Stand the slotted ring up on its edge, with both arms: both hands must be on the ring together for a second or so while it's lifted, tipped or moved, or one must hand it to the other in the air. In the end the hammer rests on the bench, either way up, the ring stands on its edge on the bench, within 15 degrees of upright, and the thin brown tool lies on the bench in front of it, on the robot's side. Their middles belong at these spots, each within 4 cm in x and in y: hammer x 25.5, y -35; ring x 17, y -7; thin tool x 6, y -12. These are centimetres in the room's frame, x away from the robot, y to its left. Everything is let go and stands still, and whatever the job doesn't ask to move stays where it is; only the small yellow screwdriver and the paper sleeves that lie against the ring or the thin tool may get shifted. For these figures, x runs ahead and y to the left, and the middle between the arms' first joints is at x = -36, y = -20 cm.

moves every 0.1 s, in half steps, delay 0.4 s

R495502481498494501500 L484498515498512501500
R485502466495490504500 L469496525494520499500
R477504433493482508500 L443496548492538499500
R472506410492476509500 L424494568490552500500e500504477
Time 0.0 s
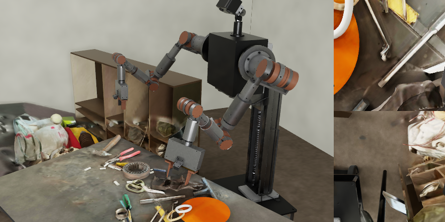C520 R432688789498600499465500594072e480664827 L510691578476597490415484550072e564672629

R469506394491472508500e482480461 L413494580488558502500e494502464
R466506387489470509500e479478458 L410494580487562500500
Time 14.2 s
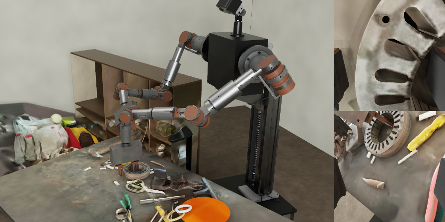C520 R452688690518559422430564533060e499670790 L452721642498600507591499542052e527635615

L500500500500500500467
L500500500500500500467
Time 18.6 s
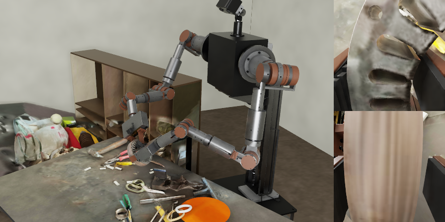C520 R466690656518558421431565532045e502661772 L461698638428560534543500590033e585679596

R498500501500498500470
hold
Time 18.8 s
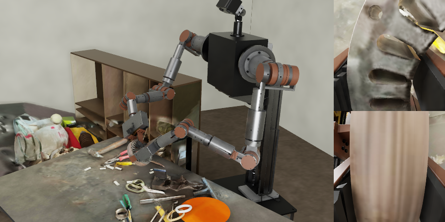C520 R466690655518558420432566532030e503661772 L461698638428560534543500590033e585679596

hold
hold
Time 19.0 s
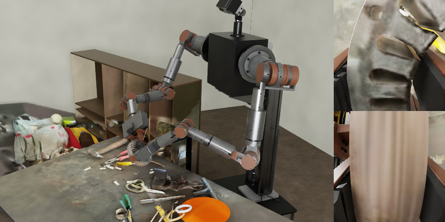C520 R466690655518558421432565533030e502661772 L461698638427560534543500590033e585679596

hold
R502500499502500506490 L500500500504500505490
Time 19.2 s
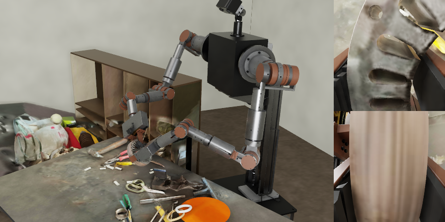C520 R466690655518558420432565532030e502661772 L461698638427560534543500590033e585679596

R502500499505500509490 L500502500505500509490
R504500499507500512490 L500504500506500513490
R504498499508500517490 L500504500508502517490
R506500498511502520490e487500513 L502504499511500520490
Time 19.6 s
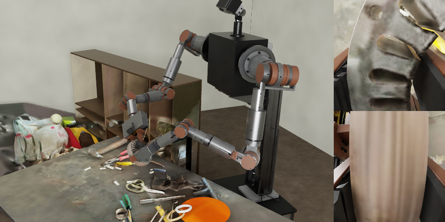C520 R466690655517559421431564533030e502661772 L461697638426558535543500590033e586680596

R506500498512500524490e483498514 L502506499512500521490
R504500499511500520490 L503508500511500520490
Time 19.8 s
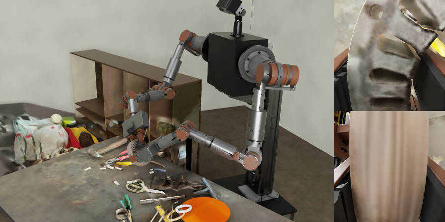C520 R466690655514561422427560534030e503661772 L460697638424554536543500590033e589680596

R505498496508500517490 L503506500508500517490
R503500497506500513490 L503506500506500511490
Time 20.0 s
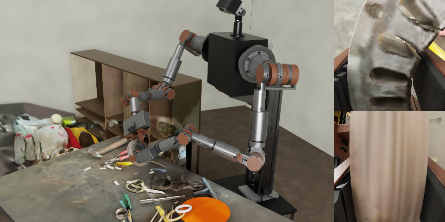C520 R467690655510564424425555536030e502661773 L460697638421548538543501590033e592681595

R503500500505500509490 L502504499505500506490
Re486496508 L502502499503500503523
